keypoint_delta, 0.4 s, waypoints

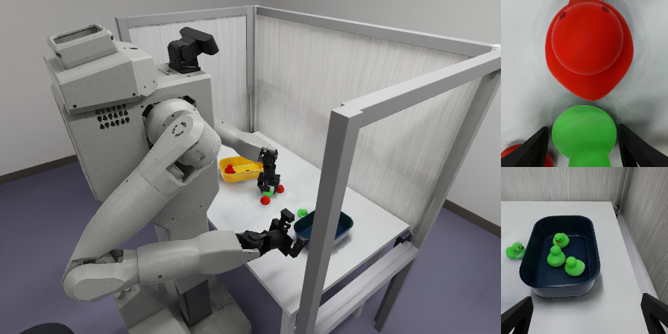R 161 780 729, 77 34 54, 58 -2 -81, 89. L 89 950 1172, 0 100 0, -97 -1 22, 57. Camera 966, 0 56 83, 100 0 0

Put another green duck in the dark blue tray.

R500501500500500499500500499 L499502499508500497492499500
